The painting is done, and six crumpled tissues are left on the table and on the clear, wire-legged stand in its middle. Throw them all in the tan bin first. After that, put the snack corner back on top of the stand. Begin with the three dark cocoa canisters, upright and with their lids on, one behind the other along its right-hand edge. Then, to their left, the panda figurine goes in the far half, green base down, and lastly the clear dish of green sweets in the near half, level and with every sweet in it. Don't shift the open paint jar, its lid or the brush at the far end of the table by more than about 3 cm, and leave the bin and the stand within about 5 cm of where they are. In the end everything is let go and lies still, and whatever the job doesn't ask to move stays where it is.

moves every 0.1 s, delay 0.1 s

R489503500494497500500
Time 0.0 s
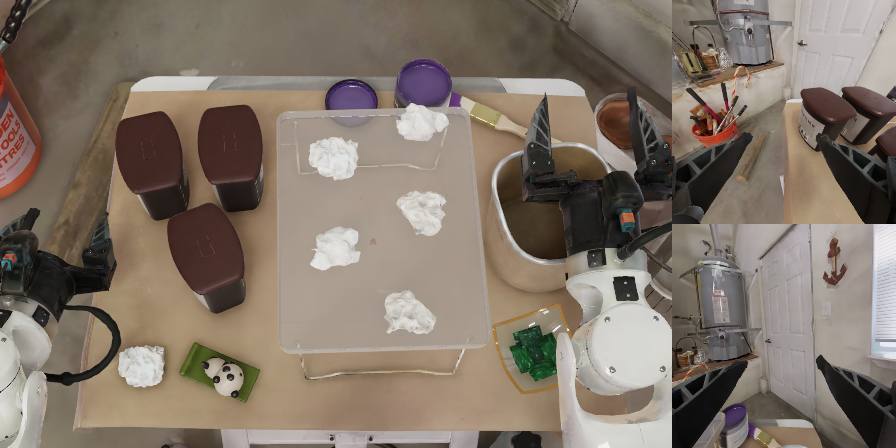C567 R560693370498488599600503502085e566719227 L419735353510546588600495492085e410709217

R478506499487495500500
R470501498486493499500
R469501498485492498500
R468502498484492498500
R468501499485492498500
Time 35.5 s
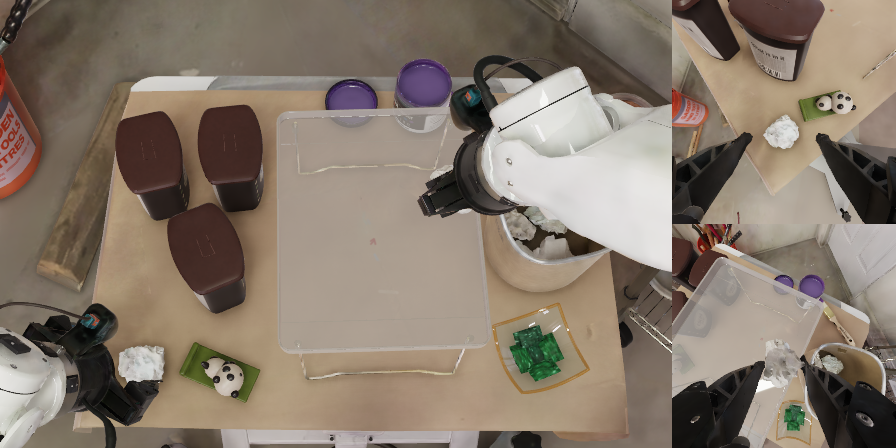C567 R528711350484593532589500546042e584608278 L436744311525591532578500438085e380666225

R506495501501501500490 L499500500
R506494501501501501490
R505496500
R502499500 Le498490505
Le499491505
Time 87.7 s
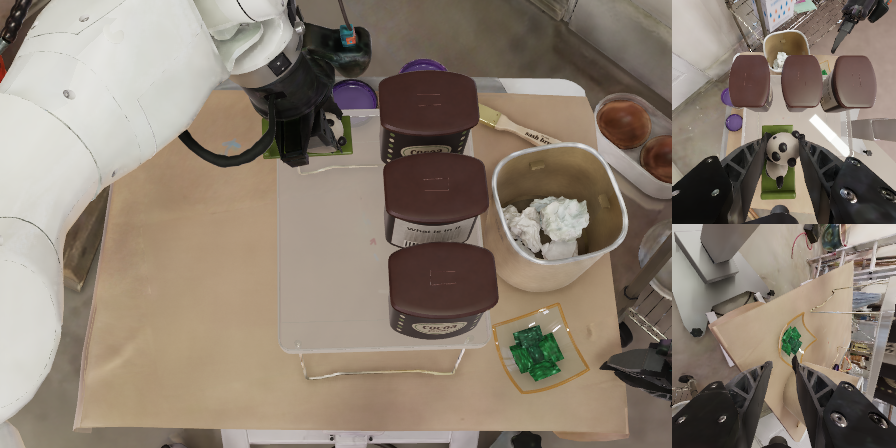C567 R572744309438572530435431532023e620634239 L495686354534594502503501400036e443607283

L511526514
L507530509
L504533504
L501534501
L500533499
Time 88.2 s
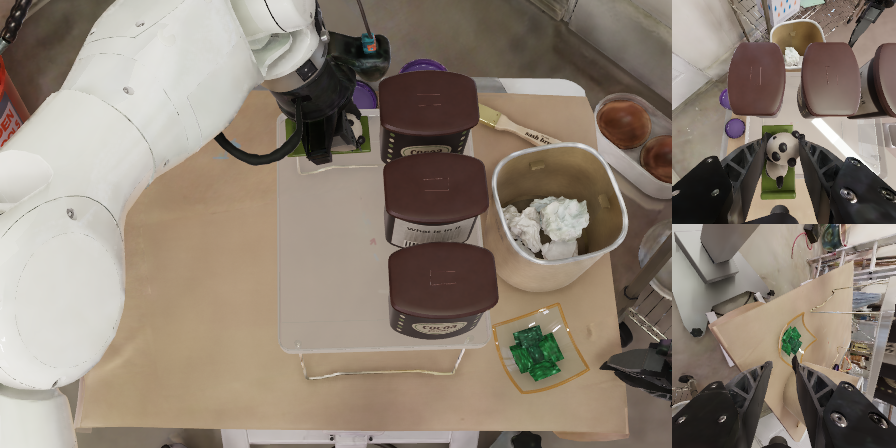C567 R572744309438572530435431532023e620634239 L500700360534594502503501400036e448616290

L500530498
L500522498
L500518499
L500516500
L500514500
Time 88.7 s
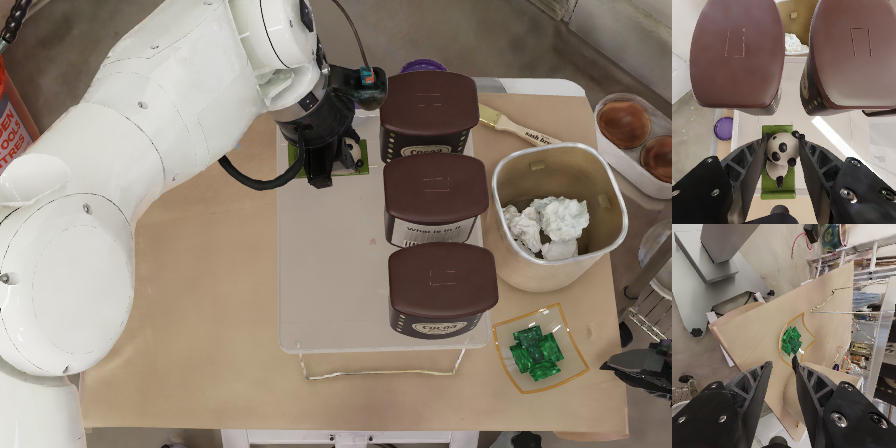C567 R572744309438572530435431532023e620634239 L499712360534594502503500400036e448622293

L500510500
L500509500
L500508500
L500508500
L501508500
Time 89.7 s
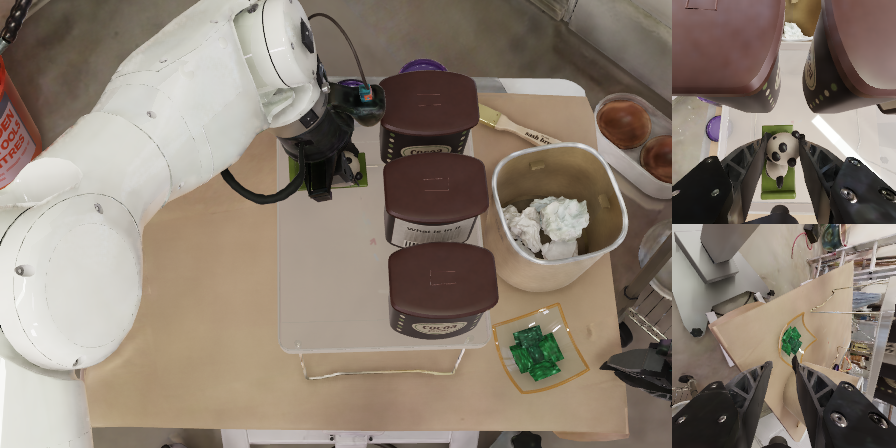C567 R572744309438572530435431532023e620635238 L499719360534594502503500400036e448625294

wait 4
R495511501 L500500499500500500517
R490521503 L500500499500500500517
R489519505 L500500500500500500514
R490512507
R491510507 L500490500
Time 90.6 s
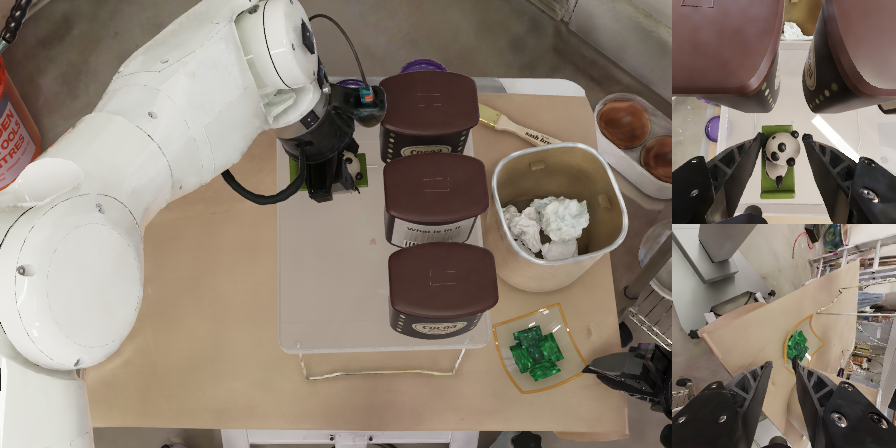C567 R568750310438572530435431532023e622644237 L500719359534594501503500400051e448625294

R491511505 L500480500
R495506504501500500477 L500474501
R499500503501499500477 L501474500
R501499502500500500492 L489480497500500500519
L478485494500500500519
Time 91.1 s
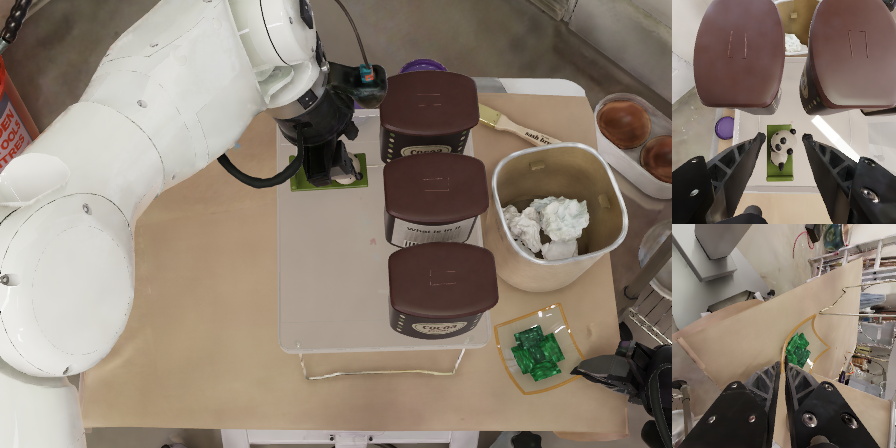C567 R565753311437572530435431531002e622652234 L499709359534594502503501400056e447620292

L471488492499500500509
L471487492
R501487500 L471487492
R501473500 L472487492
R498466499 L472488492
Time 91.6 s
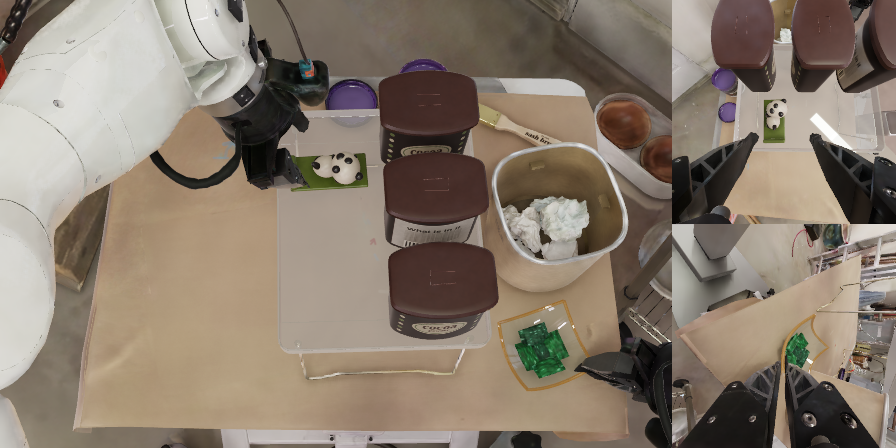C567 R566750312438572531435431532001e622648236 L485703355534594501503500400070e437613287

R497468497 L471488492
R498481498 L471488492
R498494499 L471487492
R497500498 L472487492
R498499500 L472488492
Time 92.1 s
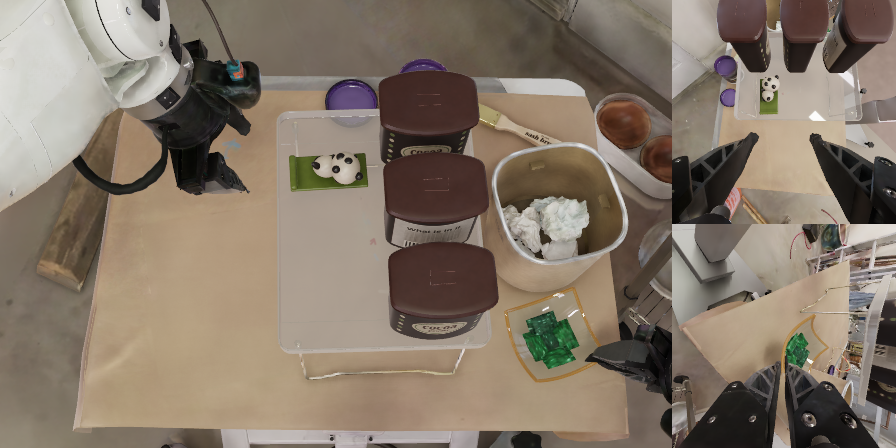C567 R566740311438572530435431532001e620633240 L470696351534594501503500400070e428608280

R498499500 L483493495
R498499500 L486494496
L484493494
L482492495
L490495497
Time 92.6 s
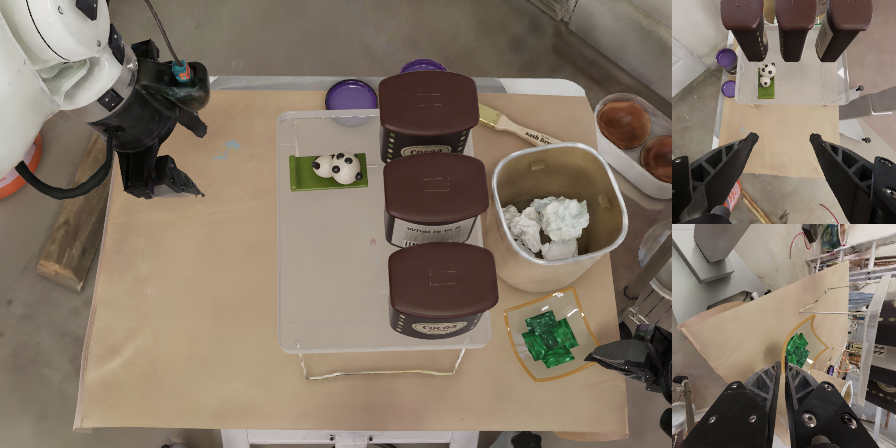C567 R566740311438572530435431531001e620633240 L460692348534594501503500400070e423605276

L492496498
L491496497
L491496497
L493497497
L493497498
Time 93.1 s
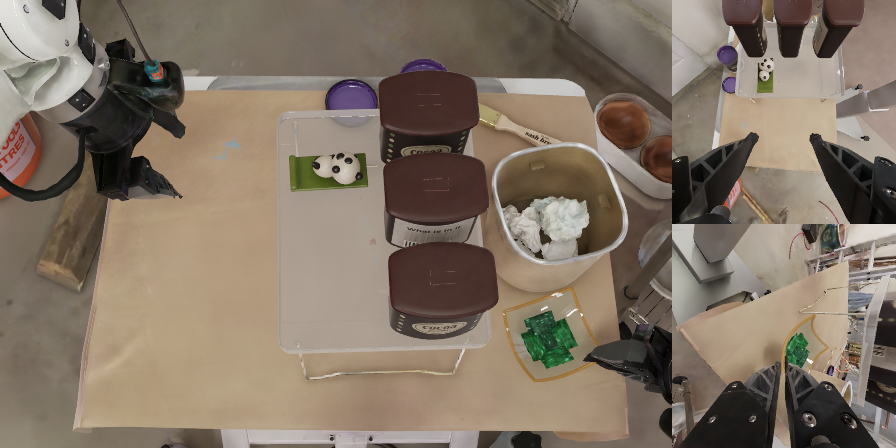C567 R565740311438572530435431531001e620633240 L456690347534594501503500400070e421604273

L493497498
L493497498
L495498498
L498499498
hold
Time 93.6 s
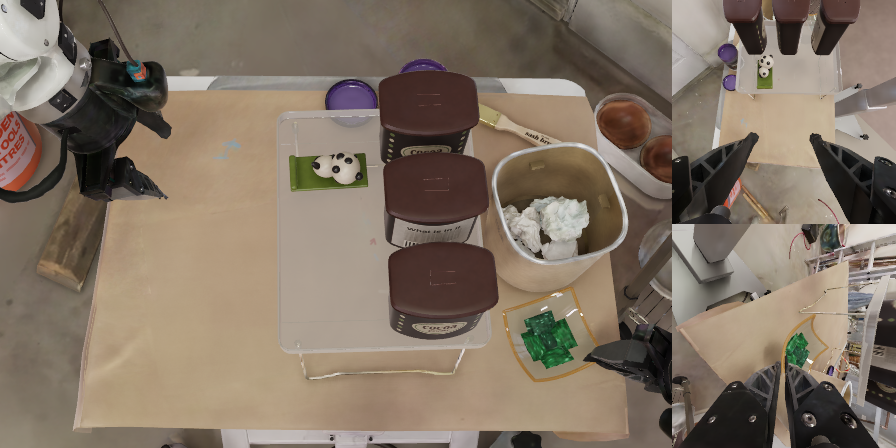C567 R565740311438572530435431531001e619632240 L453689346534594501503500400070e419604272

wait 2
R499480500
R498461499500502500500
R499449501501503499500
R499448498500503499500
R498446499500503499500
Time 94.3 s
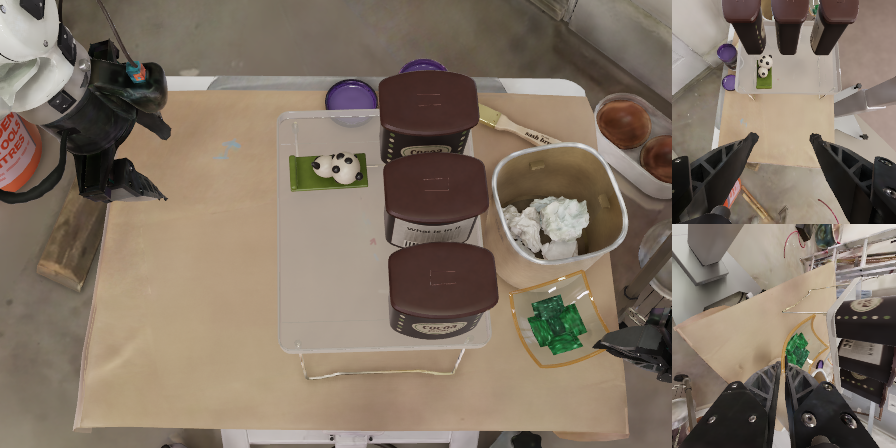C567 R564723311438572532437430534001e612616239 L453689346534594501503500400070e419604272

R497446500501504499500
R490447503501504499500
R484449504500503500500
R478458506501502499500
R477467509501502499500
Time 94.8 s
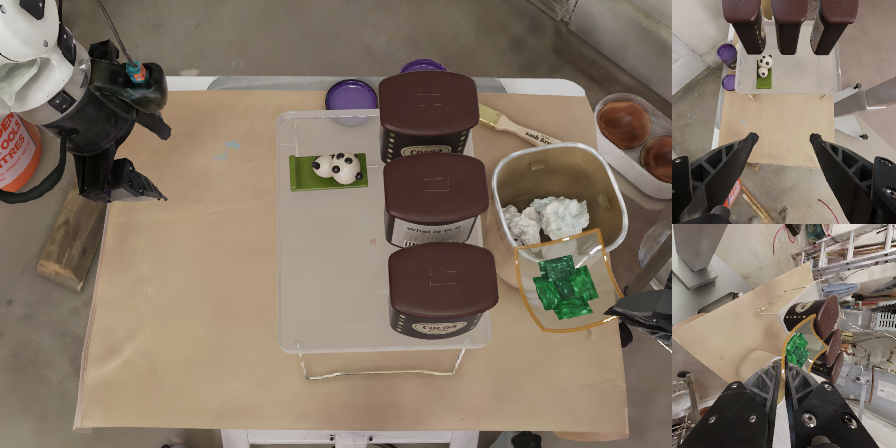C567 R559696312440572536440430539001e596594231 L453689346534594501503500400070e419604272

R474475508500503499500
R474480509501504499500
R472486508501504499500
R471489509500506499500
R469495509500507499500
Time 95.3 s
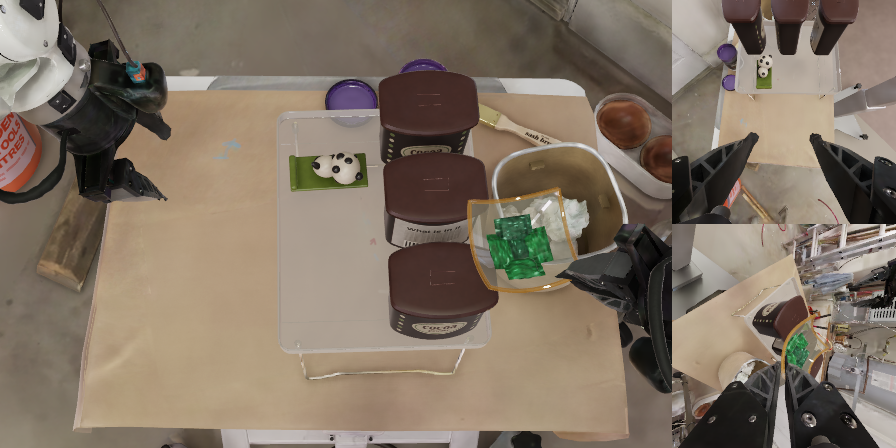C567 R544685317444571542443430543001e583585230 L453689346534594501503500400070e419604272

R468499509500507499500
R468502508499507499500
R468502509500508499500
R468502509500508499500
R468502508500507499500
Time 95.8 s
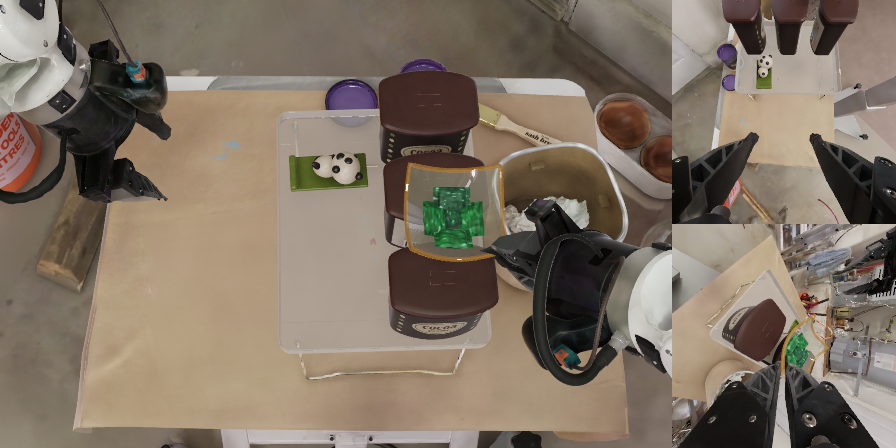C567 R528684322452571551452430552001e569580233 L453689346534594501503500400070e419604272

R467504507500507499500
R467506505500507499500
R467510502500506499500
R467513499500506499500
R469517495499505499500
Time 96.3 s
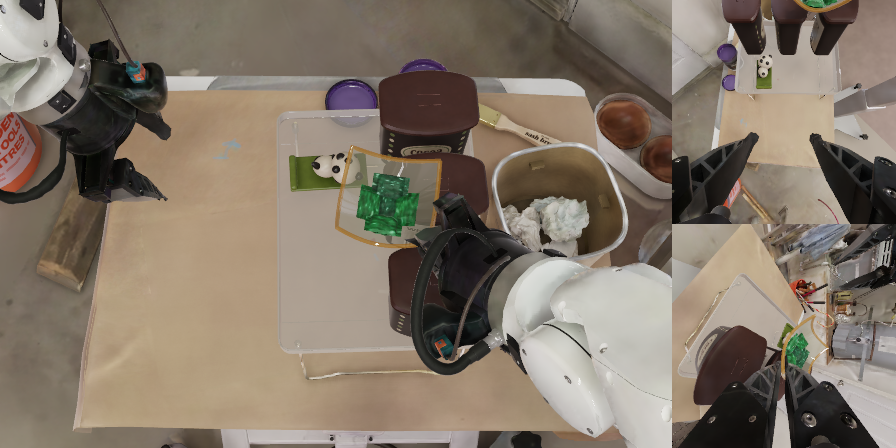C567 R511687325460571558460430559001e558579240 L453689346534594501503500400070e419604272

R471519492500504499500
R474521491500504499500
R474523489499504499500
R479526490500507500500
R483528492500509500500
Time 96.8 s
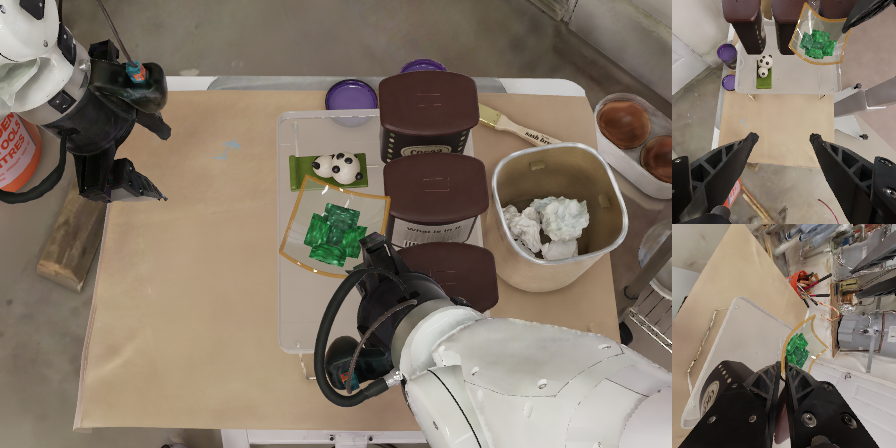C567 R498697321468572562467430564001e546581250 L453689346534594501503500400070e419604272

R490531493499512499500
R494527496500512500500
R495519496500508500500
R497515498500504499500
R498514501
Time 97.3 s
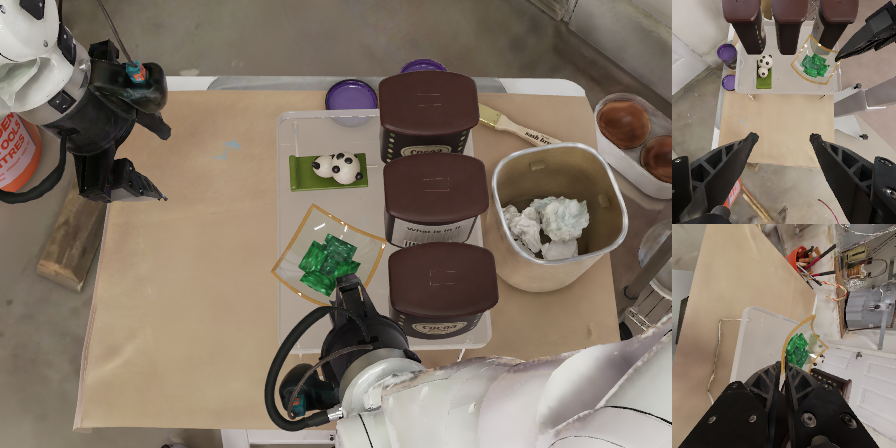C567 R495710318480572566480431570001e534588262 L453689346534594501503500400070e419604272

R499513501501501500500e501512521
R500510502e506512520
R499508500500501501500
R499503502
R500504502
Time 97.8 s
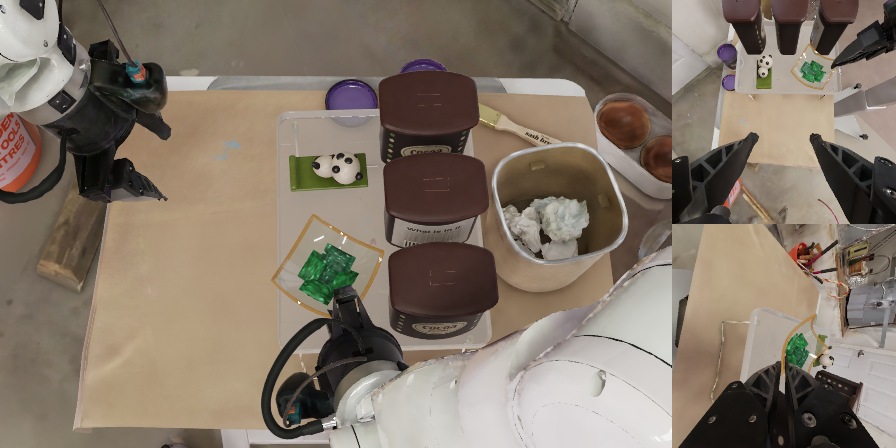C567 R495716317481572567481431570001e533593270 L453689346534594501503500400070e419604272

R500505503e505508512
R501507502e507509514
R500506502
R500503502
R500501502
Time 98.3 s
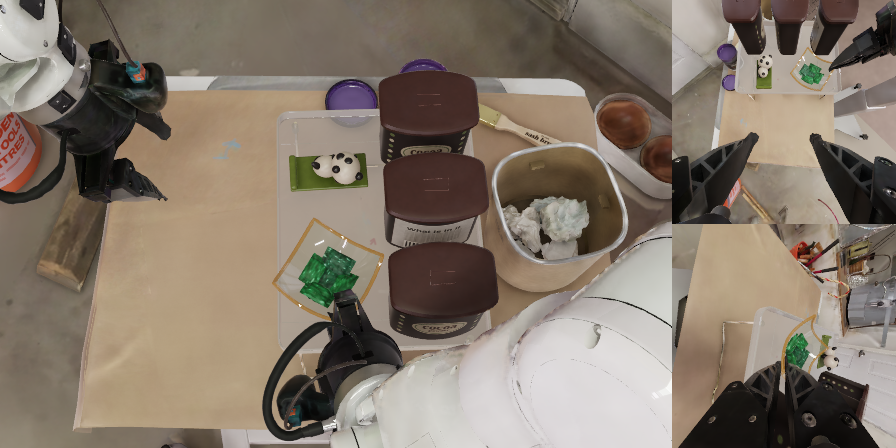C567 R495719318481572567482430569001e533596274 L453689346534594501503500400070e419604272

hold
hold
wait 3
R500500500499500499514
R500500500499500499513
R499498501501500500508
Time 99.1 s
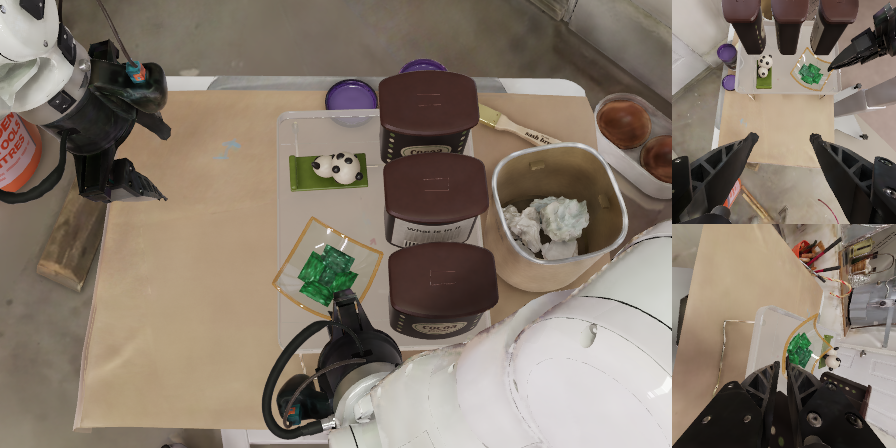C567 R495719318482573566481431570009e533596274 L453689346534594501503500400070e419604272

R499498501
hold
hold
R502491491
R504481482
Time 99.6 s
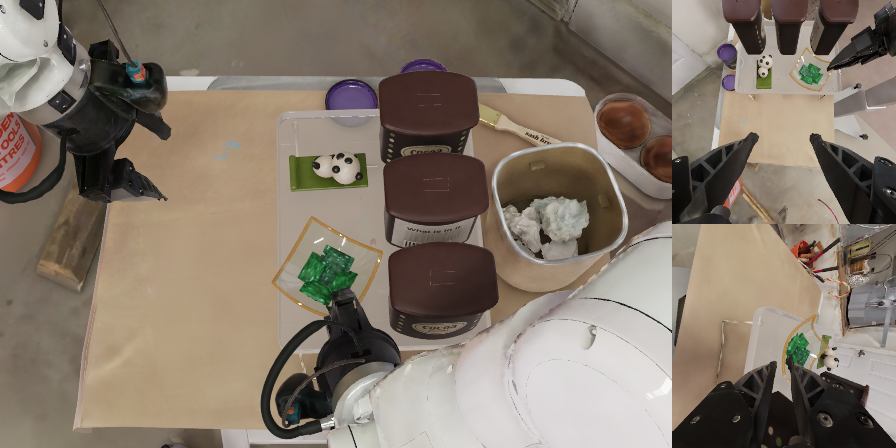C567 R495718317482572567481431569013e534595273 L453689346534594501503500400070e419604272

R505478484498500500518
R506479490496500499518
R510467494491499498509
R514456494485499497500
R519454500489497498500
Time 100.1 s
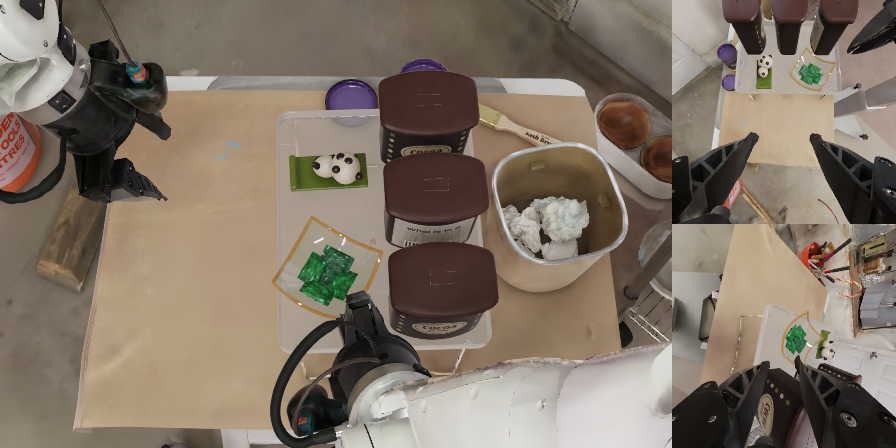C567 R500706310485581556477441578030e549586261 L453689346534594501503500400070e419604272

R521459503492493499500
R526472502494490499500
R526479505498489500500
R528488503499489500500
R527492502500488500500
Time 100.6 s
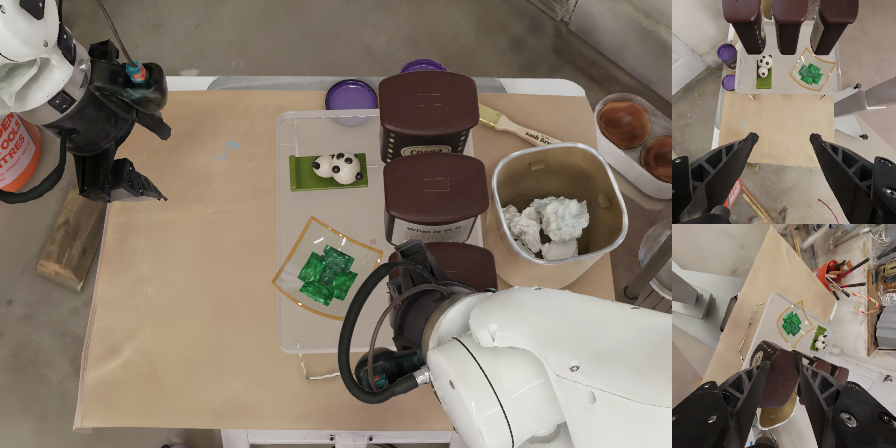C567 R511690311479588543460452578030e575584243 L453689346534594501503500400070e419604272

R530495502500487501500
R532496502500486501500e535517481
R533498502500488501500
R532498504501489502500
R520499503501494502500
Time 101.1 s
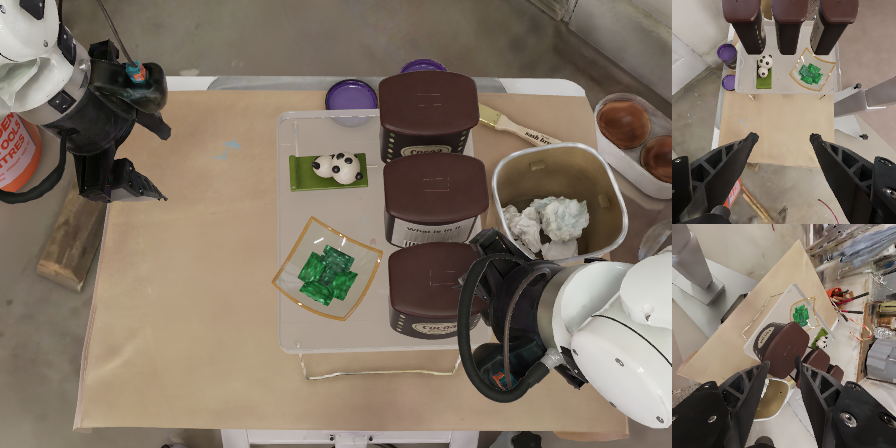C567 R527688312467587536441451564030e591591234 L453689346534594501503500400070e419604272

R517500503501496502500
R519501503501493501500
R520501504501495502500
R512500503
R509500502501498501500
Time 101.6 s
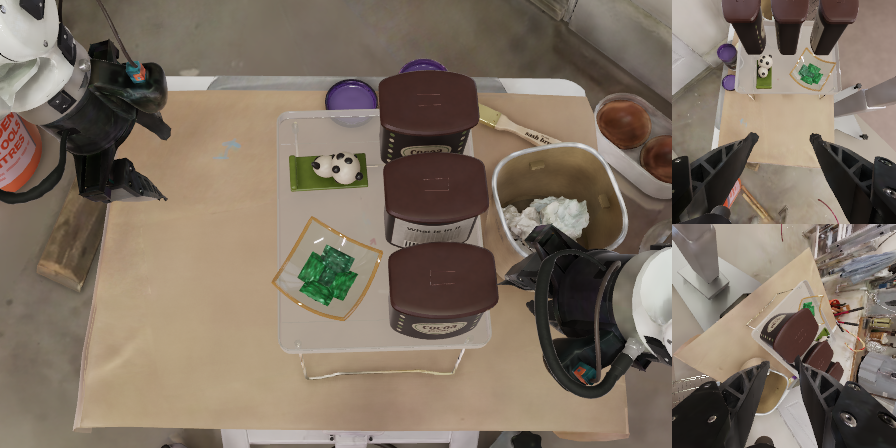C567 R536688313462586533435449557030e599596230 L453689346534594501503500400070e419604272

R509500501501496501500
R509500502500497501500
R508499503500498501500
R508500502501498501500
R508500501501498501500
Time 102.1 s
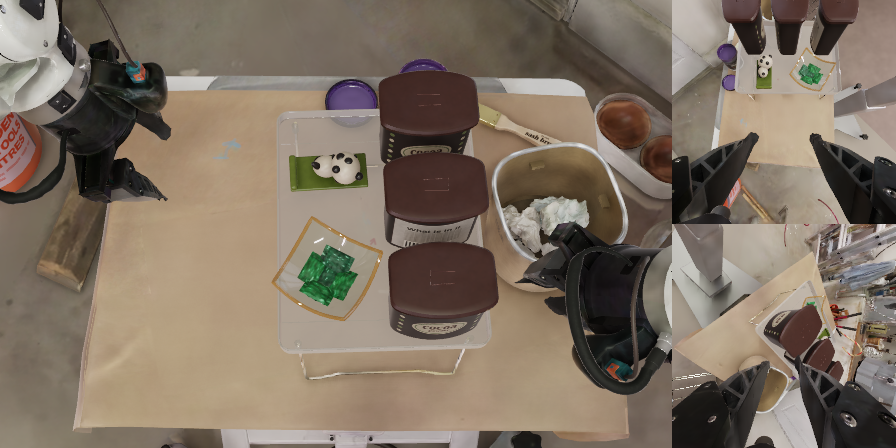C567 R540688314459585532432448552030e602599229 L453689346534594501503500400070e419604272

R507500501500498501500
R506500502
R503500502
hold
hold
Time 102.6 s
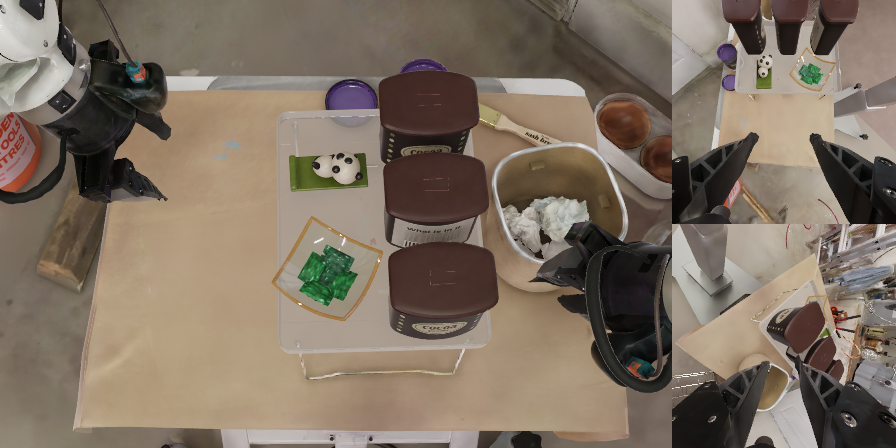C567 R543688314457585531432447550030e603600228 L453689346534594501503500400070e419604272

hold
hold
hold
hold
hold
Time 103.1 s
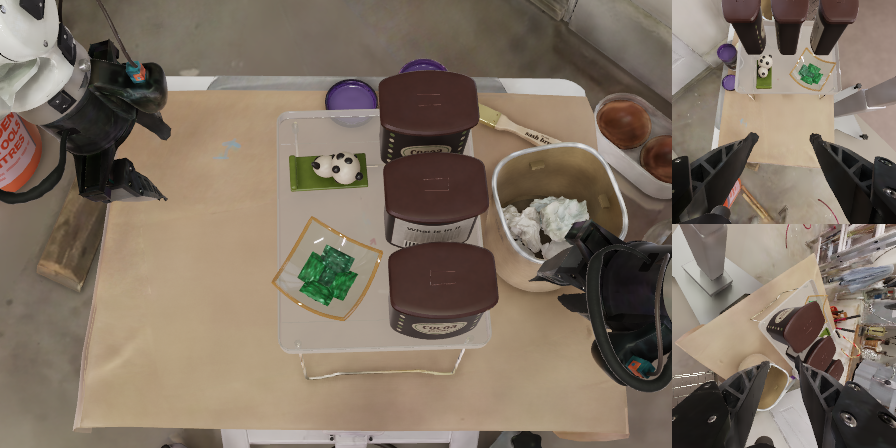C567 R543688314457585531432447551030e603600228 L453689346534594501503500400070e419604272

hold
hold
hold
hold
hold
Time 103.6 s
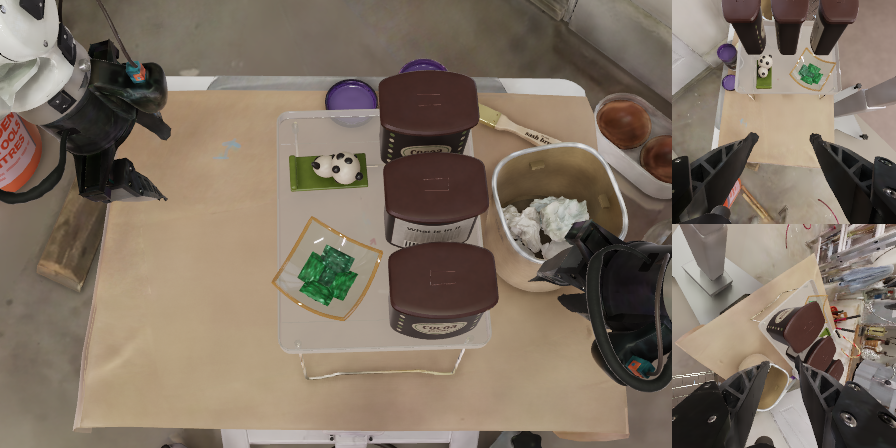C567 R543688314457585531432447551030e603600228 L453689346534594501503500400070e419604272

done
